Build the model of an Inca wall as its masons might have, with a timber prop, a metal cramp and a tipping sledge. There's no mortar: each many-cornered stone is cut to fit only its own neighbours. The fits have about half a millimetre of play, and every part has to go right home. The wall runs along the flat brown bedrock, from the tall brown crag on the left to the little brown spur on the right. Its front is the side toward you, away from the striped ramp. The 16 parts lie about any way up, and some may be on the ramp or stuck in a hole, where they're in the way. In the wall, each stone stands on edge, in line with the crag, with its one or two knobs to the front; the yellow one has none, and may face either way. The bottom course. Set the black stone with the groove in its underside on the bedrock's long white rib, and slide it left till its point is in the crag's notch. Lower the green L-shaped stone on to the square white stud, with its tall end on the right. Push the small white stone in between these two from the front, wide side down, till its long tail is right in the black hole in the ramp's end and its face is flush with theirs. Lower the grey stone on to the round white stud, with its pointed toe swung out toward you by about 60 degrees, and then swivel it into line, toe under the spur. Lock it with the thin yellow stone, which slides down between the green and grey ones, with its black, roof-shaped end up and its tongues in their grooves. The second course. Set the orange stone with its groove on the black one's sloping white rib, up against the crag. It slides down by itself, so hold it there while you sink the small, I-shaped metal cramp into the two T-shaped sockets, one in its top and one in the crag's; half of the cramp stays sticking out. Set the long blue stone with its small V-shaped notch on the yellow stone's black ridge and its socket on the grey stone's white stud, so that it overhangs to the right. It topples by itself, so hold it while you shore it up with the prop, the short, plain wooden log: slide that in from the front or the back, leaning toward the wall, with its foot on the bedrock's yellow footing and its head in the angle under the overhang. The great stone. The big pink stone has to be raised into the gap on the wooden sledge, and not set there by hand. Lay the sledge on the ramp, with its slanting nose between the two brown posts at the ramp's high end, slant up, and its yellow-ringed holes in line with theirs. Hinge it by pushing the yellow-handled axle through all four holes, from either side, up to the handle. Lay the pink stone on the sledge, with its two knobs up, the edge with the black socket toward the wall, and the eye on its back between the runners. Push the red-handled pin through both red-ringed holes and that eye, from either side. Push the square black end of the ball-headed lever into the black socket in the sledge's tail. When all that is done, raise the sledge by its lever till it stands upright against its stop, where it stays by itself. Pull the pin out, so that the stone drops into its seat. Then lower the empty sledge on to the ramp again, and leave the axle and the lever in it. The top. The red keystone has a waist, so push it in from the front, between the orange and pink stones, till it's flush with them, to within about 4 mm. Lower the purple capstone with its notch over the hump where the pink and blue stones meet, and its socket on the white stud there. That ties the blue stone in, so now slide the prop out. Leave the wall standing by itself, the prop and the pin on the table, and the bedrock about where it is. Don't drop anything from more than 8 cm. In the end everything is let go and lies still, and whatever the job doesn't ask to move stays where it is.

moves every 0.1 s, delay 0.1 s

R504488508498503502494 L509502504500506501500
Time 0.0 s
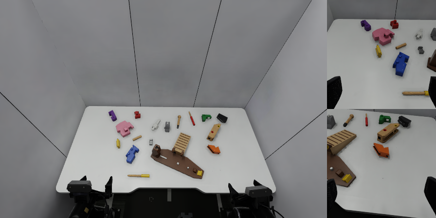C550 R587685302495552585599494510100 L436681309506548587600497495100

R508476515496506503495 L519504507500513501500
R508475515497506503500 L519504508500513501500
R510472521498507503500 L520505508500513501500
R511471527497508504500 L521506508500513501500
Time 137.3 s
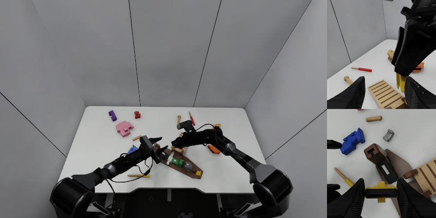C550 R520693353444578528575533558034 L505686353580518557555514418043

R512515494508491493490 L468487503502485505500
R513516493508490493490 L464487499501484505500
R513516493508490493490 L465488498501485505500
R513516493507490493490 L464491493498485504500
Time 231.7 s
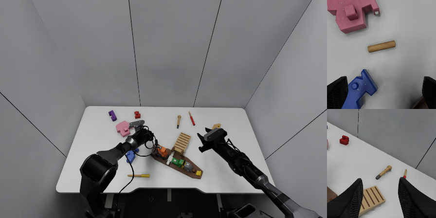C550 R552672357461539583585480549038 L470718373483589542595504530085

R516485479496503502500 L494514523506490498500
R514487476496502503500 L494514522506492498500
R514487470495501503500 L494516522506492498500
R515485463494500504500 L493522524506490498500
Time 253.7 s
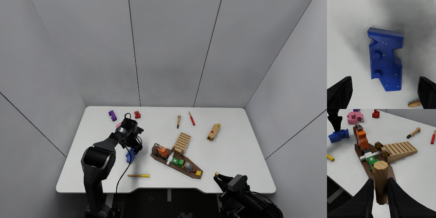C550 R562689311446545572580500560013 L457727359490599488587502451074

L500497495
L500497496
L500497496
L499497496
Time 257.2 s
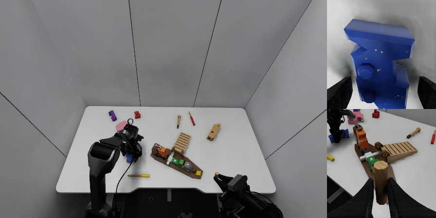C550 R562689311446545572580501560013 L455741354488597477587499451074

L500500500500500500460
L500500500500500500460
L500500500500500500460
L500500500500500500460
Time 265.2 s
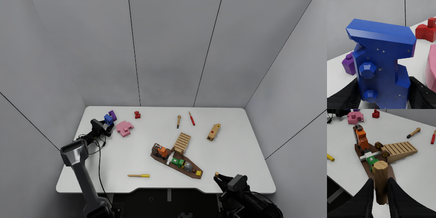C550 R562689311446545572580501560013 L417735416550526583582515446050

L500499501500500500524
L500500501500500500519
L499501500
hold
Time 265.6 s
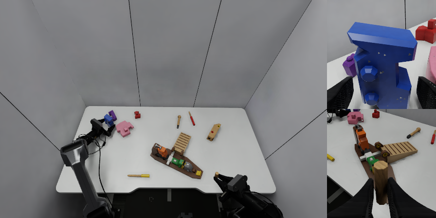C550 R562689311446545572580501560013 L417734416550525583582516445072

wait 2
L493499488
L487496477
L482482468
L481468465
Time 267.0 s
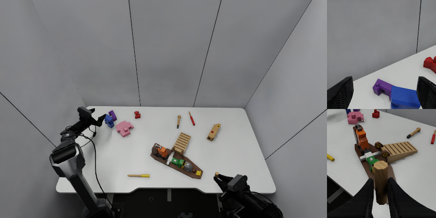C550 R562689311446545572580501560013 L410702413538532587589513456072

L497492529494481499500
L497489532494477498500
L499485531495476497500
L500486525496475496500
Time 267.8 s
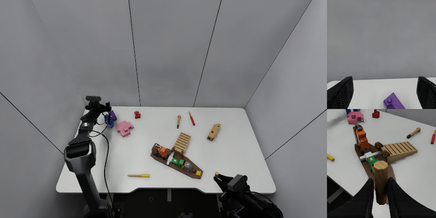C550 R562689311446545572580501560013 L411700429499544590600504499072

L505500502496475493500
L507505496495475494500
L508508493495475494500
L508512489495476496500
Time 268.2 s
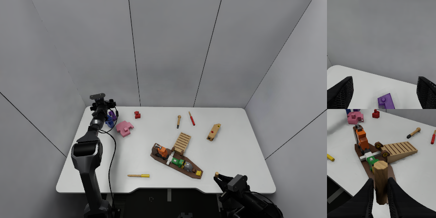C550 R562689311446545572580501560013 L414700430479549584596495526072

L509514486494476496500
L510517480494475496500
L511519476494475496500
L513518471494475498500
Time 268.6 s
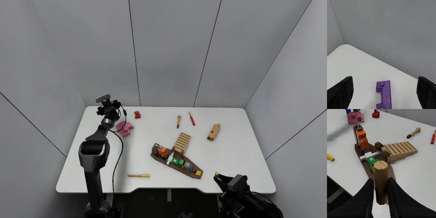C550 R562689311446545572580501560013 L418705425462556574586493550072

L514517468494474499500
L514516466494475500500
L513515468495478501500
L510512472496482502500
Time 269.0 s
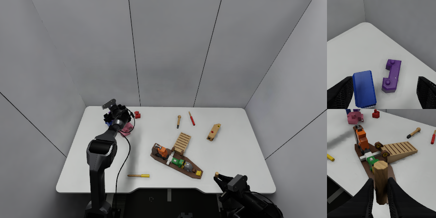C550 R562689311446545572580501560013 L424710415446561558570495571072

L506513479497487502500
L503513485498491502500
L501513489499493503500
L501512490499495503500
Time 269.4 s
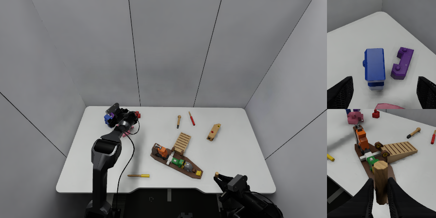C550 R562689311446545572580501560013 L426715409439562549560497580072

L501511490498496503500
L500509491498497504500
L499508492498497504500
L499509492498497504500
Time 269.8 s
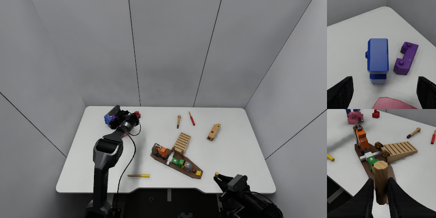C550 R562689311446545572580501560013 L427718408437563546557497582072

L499508492498497504500
L499505493498498504500
L498503494498499504500
L497501495498499504500
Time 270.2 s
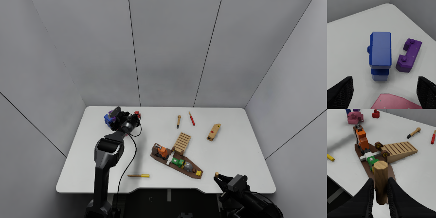C550 R562689311446545572580501560013 L428720407436563545555497583072

L497501495498499504500
L498501495498500504500
L498500495498500504500
L498500496498500503500
L499500498
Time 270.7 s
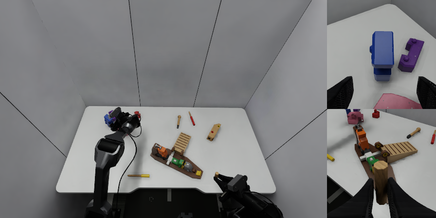C550 R562689311446545572580501560013 L428720406435562544555499583072

hold
hold
hold
hold
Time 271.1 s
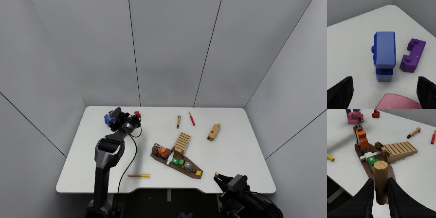C550 R562689311446545572580501560013 L427720405434561543555500584072

L493506504500500500483
L486512509500500500483
L481516512500500500491
L480515515
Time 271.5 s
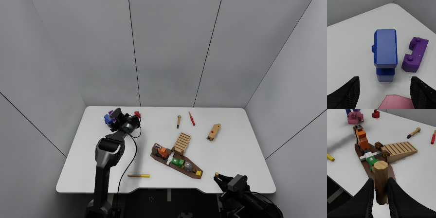C550 R562689311446545572580501560013 L425723406433561542555502583056

L487507513
L489505513503501499500
L489504513503501499500
L490505513503501498500
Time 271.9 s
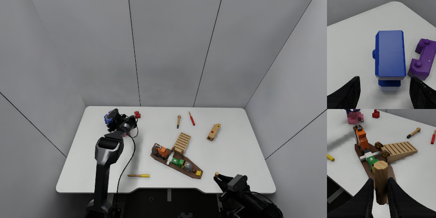C550 R562689311446545572580501560013 L420727408433561542555504583055

L492503511503500498500
L493502510503500498500
L494501509503500498500
L493501510503500498500
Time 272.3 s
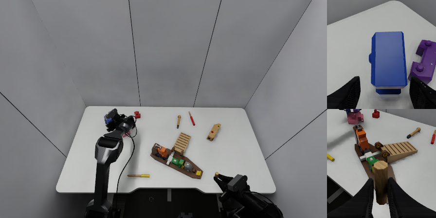C550 R562689311446545572580501560013 L418730410433561542555504583055

L493501510503500498500
L493502510503500498500
L494501509
L496500508
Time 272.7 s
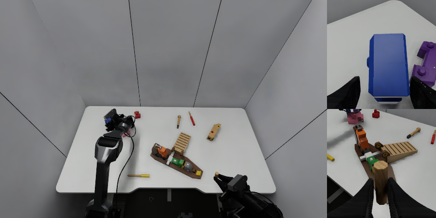C550 R562689311446545572580501560013 L416731411433561542555503583055

L497498506
L498497506
L498496506
L498496505
L498497505
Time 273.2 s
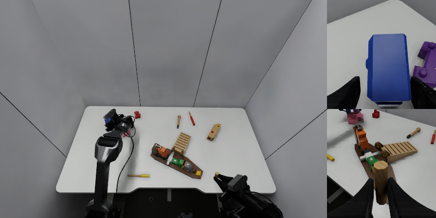C550 R562689311446545572580501560013 L416732412433561542556503583055

L499497505
L500497503
L500498502
hold
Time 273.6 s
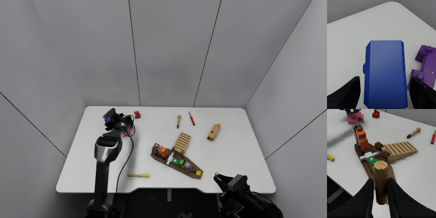C550 R562689311446545572580501560013 L415731413434561544556501583055

hold
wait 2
L500500500500500500460
L500500500500500500460
L500500500500500500461
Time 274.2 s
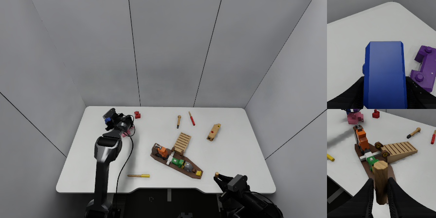C550 R562689311446545572580501560013 L415731413434561544556500583035

L500500500500500500471
L500500500500500500471
L500500500500500500471
L500494499
L500488499
L500482499
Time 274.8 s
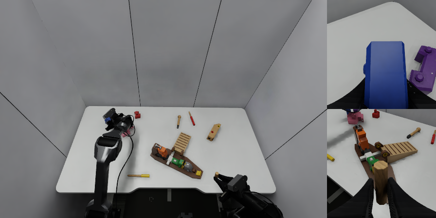C550 R562689311446545572580501560013 L415731413434561544555500583030

L500476499
L499478500
L498483500
L498487499
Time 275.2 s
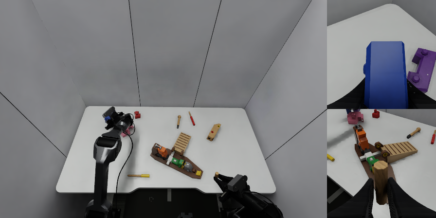C550 R562689311446545572580501560013 L416728414435562544556500583030

L497489498
L497489498
L497489499
L498491499
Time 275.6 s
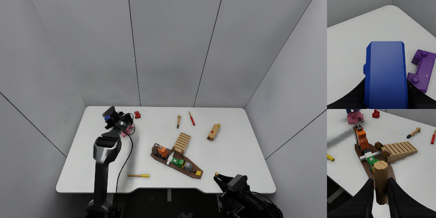C550 R562689311446545572580501560013 L416727413435562544556500583030

L499495499
L500497500
hold
hold
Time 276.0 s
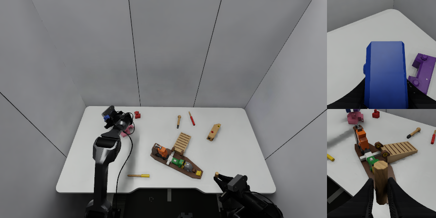C550 R562689311446545572580501560013 L415725413434561544555500583030

hold
L506488500500500498490
L512475499501500495490
L525473498501500490490
L537477498502500487490
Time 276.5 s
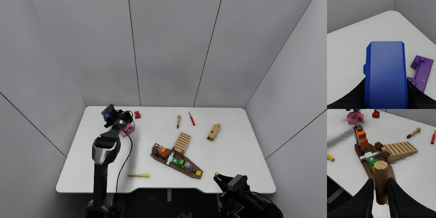C550 R562689311446545572580501560013 L417721413435563543554498584030

L543485498502501485490
L546491498501502484490
L546493497501502484490
L545493497501502484490
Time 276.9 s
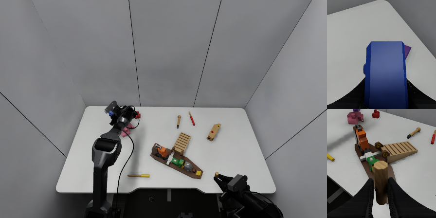C550 R562689311446545572580501560013 L429715412446572544553487584030

L546492496501503484490
L547492496501503484490
L548492496501504484490
L549492495501504484490
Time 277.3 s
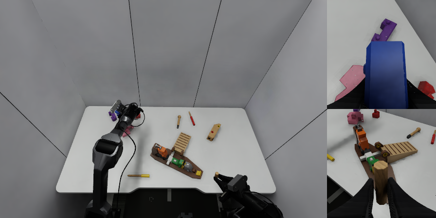C550 R562689311446545572580501560013 L443712410460580545550478583030

L549492494500505484490
L549492493500505484490
L535494496500504489490
L536495494500504489490
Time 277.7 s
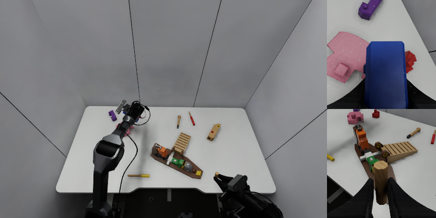C550 R562689311446545572580501560013 L458709408476586545548470582030

L539495492499504488490
L546495490498505486490
L537496492499504489490
L537497491499505489490
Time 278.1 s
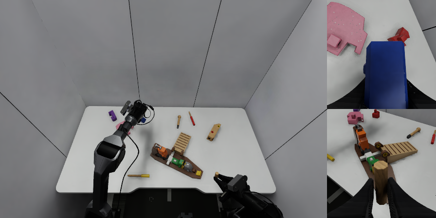C550 R562689311446545572580501560013 L469708404488589544547466582030

L539498488498505489490
L544498485497506487490
L535499489498504490490
L535500487497504490490
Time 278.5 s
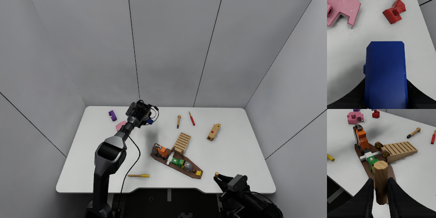C550 R562689311446545572580501560013 L480707400500591541546464581030

L537501484496505489490
L543501480494506487490
L535501484496505490490
L534503482495504490490
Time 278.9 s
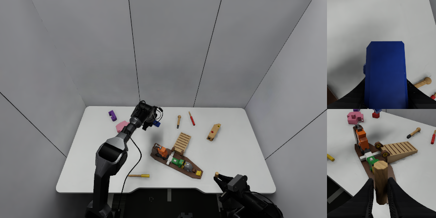C550 R562689311446545572580501560013 L490706395512593536545463581030

L536504479494504490490
L539505475493505489490
L532505480494504491490
L531507478493504491490
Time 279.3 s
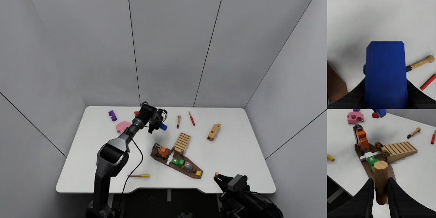C550 R562689311446545572580501560013 L499706389521593530544464582030

L532507475492504490490
L537509470491505489490
L529507477493504492490
L529508476492504492490
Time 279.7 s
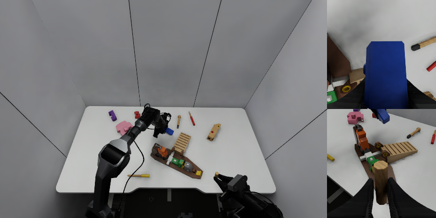C550 R562689311446545572580501560013 L510708381532593520544467583030

L530509473491504492490
L533512467489504491490
L527511474491503493490
L526511472490503493490
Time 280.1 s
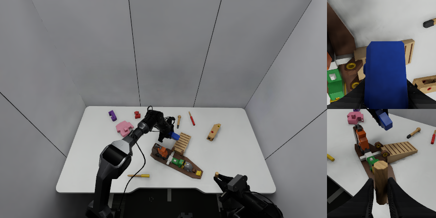C550 R562689311446545572580501560013 L518709372540591510545471584030

L527512470489503492490
L530515464487503492490
L524513472489502494490
L524513471489502494490
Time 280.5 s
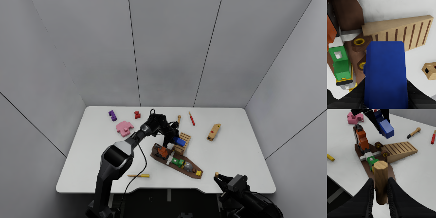C550 R562689311446545572580501560013 L524710365547588501545475586030

L525513468487502493490
L528515462485503492490
L530514458484502492490
L530513457483502492490
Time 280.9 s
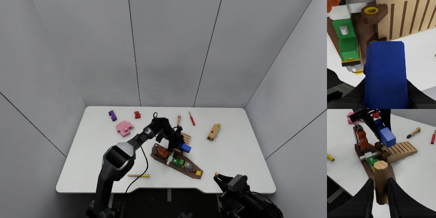C550 R562689311446545572580501560013 L531710356553584490546481587030

L528512459483501493490
L519511472488501495490
L516513475489500496490
L514514476490500496490
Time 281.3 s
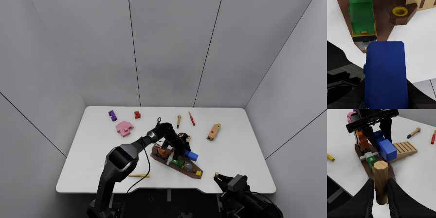C550 R562689311446545572580501560013 L539711344560577477547490588030

L515516476490500496490
L515515479491499497490
L511513486493498498490
L507515493495498499490
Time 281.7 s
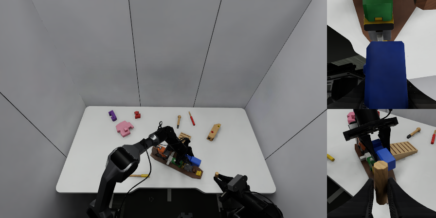C550 R562689311446545572580501560013 L543713336562572469548496588030

L504518497497498500490
L504520498
L503520498498498501490
L503519498498498500490
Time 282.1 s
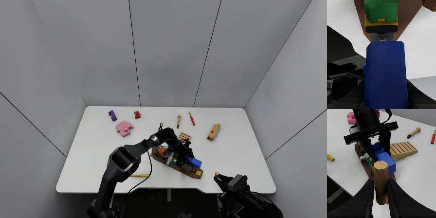C550 R562689311446545572580501560013 L544715336563571468548497588030

L503518498498498500490
L503518498497498501490
L503515498497498501490
L502512498498498501490
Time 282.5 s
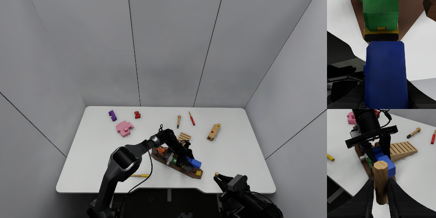C550 R562689311446545572580501560013 L544718335563571468548497588030

L502510498
L502510498
L502509498
L502509498498498500490
